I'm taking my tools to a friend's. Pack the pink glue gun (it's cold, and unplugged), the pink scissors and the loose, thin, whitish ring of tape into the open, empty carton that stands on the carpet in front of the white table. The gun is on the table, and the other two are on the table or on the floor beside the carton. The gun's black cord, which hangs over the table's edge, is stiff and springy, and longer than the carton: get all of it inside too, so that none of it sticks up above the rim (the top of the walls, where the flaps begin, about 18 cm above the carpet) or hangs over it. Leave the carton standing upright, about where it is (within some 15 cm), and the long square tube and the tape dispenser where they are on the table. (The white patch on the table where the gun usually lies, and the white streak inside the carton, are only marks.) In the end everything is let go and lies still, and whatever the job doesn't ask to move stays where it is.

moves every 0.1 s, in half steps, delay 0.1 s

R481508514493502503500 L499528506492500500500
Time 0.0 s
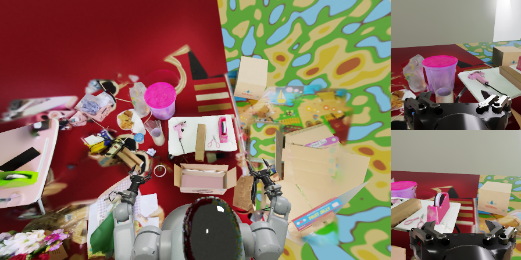C563 R591803350475527593596499527097e579789196 L417805342519528594598501480097e425778185

R459518528487504505500 L498556510484498501500
R431516545481508512494e515514534 L496592518473498503487
R422522551476512519494e513522548 L496618520465498503487
R424516541482506519494 L494628521460496504481
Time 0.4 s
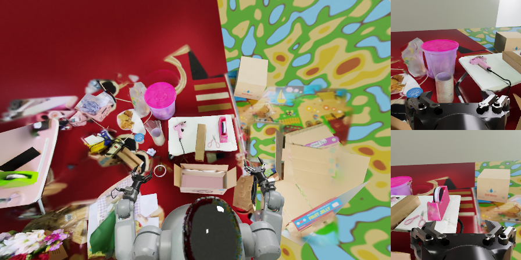C563 R580809359479540589598513517092e579792202 L416826345516549586598499483084e421782193

R444510533487506516500 L496632522458494504488
R465510521489506512500e513508527 L497628522460496504483
R474502517494504509500e559490510 L496626520460496506488e464520582
R479510512491502502500 L495602513468496506488e469512571
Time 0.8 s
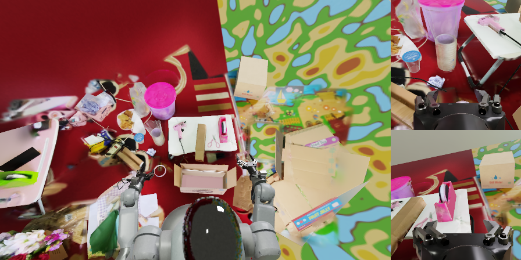C563 R574810363480544588597522511091e582794209 L415849349511570570599498487067e414785205

R475514511489502502500 L498576510477498503493
R470512516489504504500 L499564506479496502492
R468514518489504502500 L497558505481498502494e410456559
R463516519487502501494 L496566501478500506491
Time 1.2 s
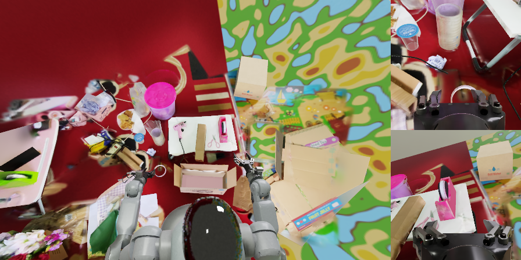C563 R569813366482550585597526505091e596791215 L415862351509580559599497489057e403782219

R463518521485504501494e564486564 L495574503476498505493
R462520525484502497493e559486578 L495572503474496505490e447462595
R458524526483500494500 L491570502474496507493e457464599
R457526528482500490495 L491570506478498508492
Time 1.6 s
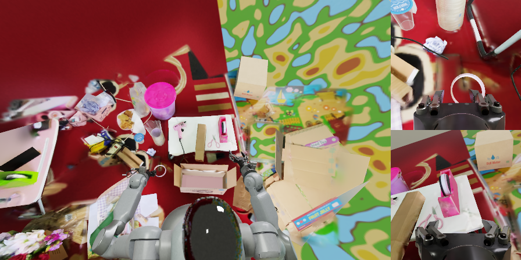C563 R562817371486560579597526498083e606789230 L415876352505589545600498493046e393776235

R453528527480500488500e534484611 L492572507482498507495
R451530531479496483493e533474627 L495554505489498502500
R450534533477494481495 L497536505e499492536
R446536536475494481493 L495518503e488482528
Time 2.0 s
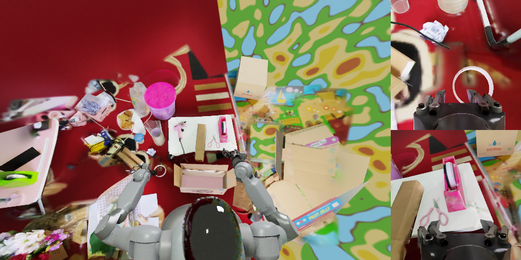C563 R553823378492573568599515495077e609786255 L415887354504593538600499494042e393775247

R437536536473494480495e484462646 L492506498
R427532546473498482492e453464647 L494502499
R420532553474502486494 Le487482516
R422534551479504492494 Le483476521
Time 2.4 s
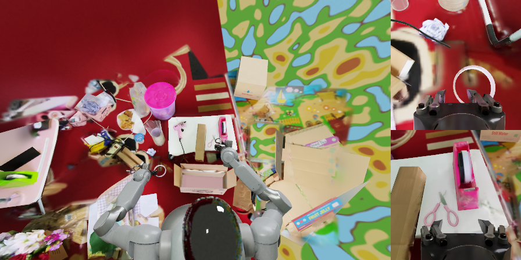C563 R538829389502586552600502493068e600779284 L415888354503593538600499494042e391772250

R433536545482506496500e427474587 L496500499
R465534530490504498500e472468557
R494528519
R505520503 Le488480518
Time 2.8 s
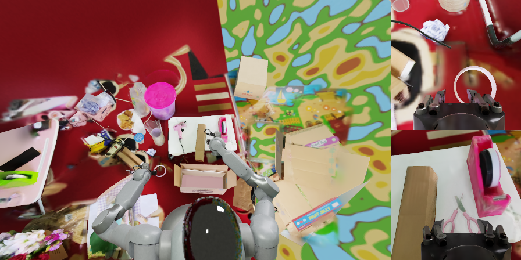C563 R531835394504588547600500491066e592776295 L414888354503593537600500494042e389770252

R504504501e507492506 Le488480518
Re505492507 L494498501
hold
hold
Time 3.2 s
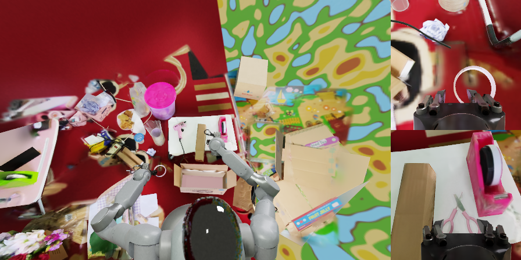C563 R531836394504588546600500491066e592776295 L414888354503593537600500494042e388769253

hold
hold
hold
hold
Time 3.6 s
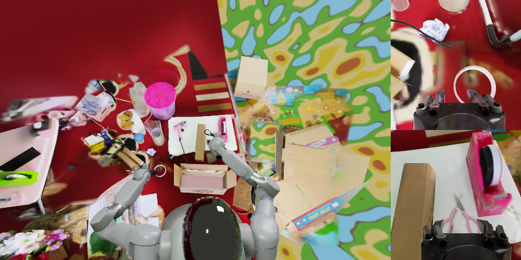C563 R531836394504588546600500491066e592775296 L414888354503593537600500494042e388769254

hold
R502518511 L498518508
R504536519500502500500 L495534513
R507540518 L498538510
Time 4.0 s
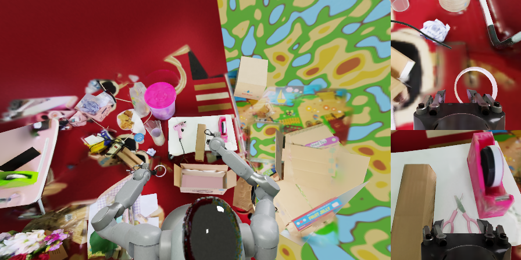C563 R532839397504588547600500490066e592774297 L414891356503592538600499494042e389769255

R500532512e507472526 L496534507
R498522510e514462530 L498524508e508498528
R512518509 L499518506e503492527
R510516502498500498460 L495510503499502504460
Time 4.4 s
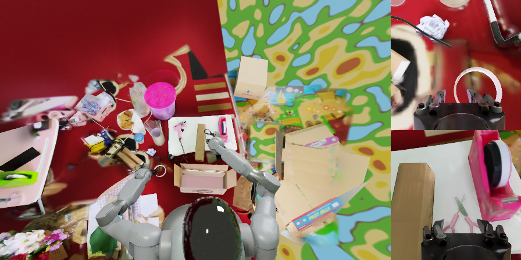C563 R531843399504588547600500490066e593771300 L414895358503593538600500494042e392771259

R504506501500500498460 L498506498500500502460
R500502500500500500460e509478514 L504504499500500500472
R498502500500500500463e509478514 L504502499498500500492
R508500502501500496475 L505502497
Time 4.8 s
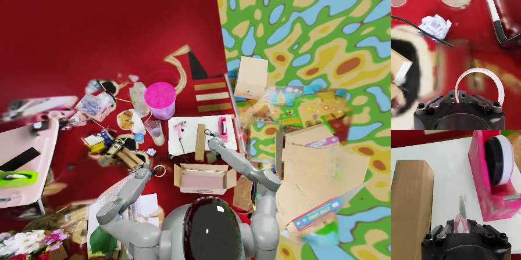C563 R531844399504588547600501490025e593769301 L413896358502593538600501494006e392770260

R504504499498500498475 L504502499
R496502499500500502475 L502502498
L502502498
L502502498
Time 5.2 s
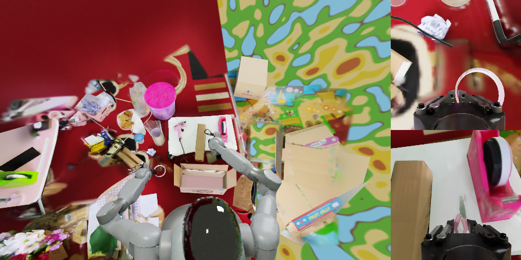C563 R532844399504588547600500490025e594768302 L413896358502593537600501494006e392770260

hold
hold
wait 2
R500472498498498500490 L502478498
R501446496498496498490 L502452498
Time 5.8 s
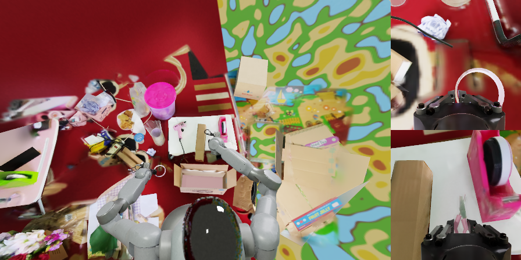C563 R532842398505589545600499491025e596765303 L414894357502593536600500494006e390768259

R493416494496480497490 L502428502
R485408483490464498490e543428527 L505420503
R492418488495468497490e550404537 L512418502e462450494
R502440490497472495490 L511418504e464446499
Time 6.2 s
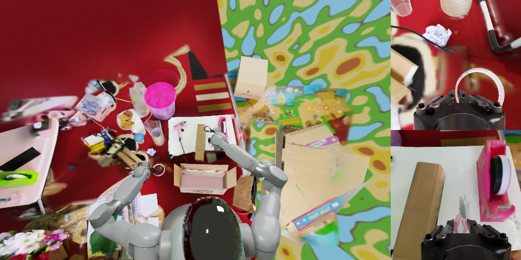C563 R529825395496591541599499512025e602751308 L414878357502593536600500495006e384762257

R500462482493474494490 L507416506
R505460487495476495490e526368532 L510418500
R503464484497476495490 L509416504
R508470483497478493490 L509414506e473446501
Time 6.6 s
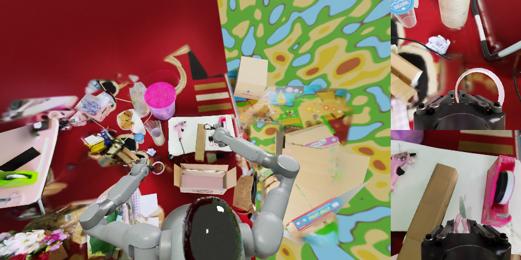C563 R527816392490593536595499530025e606726313 L415863356502593536600500495006e378752256

R501472478495476495490e493366515 L509416506e474442505
R499466477497474495490e483360511 L505418503
R500470471497470495490 L509420498
R494476460495466497490 L508418502500502500496
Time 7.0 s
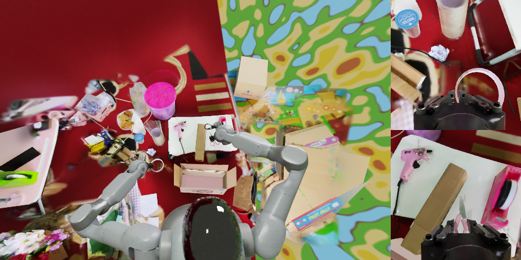C563 R525808386483594531587500548025e605701314 L417847356502593536600500495006e374742256

R484474448496462497490e473396490 L509416504e481428514
R479476436496458497490e476412487 L508420500
R467494405496452499490 L513424495
R456506387500448502490 L520424494498502500496
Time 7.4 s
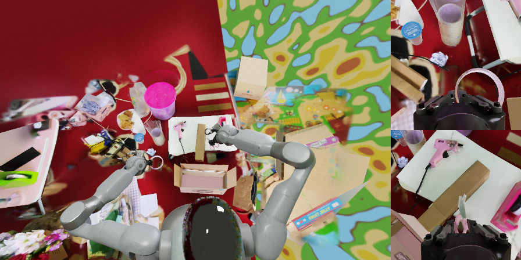C563 R519804371474594523567500574025e603688312 L419830356502593535600499494006e371730257

R446524374499452506490 L528426494e494440517
R448532379499458506490e492486498 L530430494500500502496
R450550379499462506490e478492510 L544438487498500502496
R455564382501462504490 L554442487
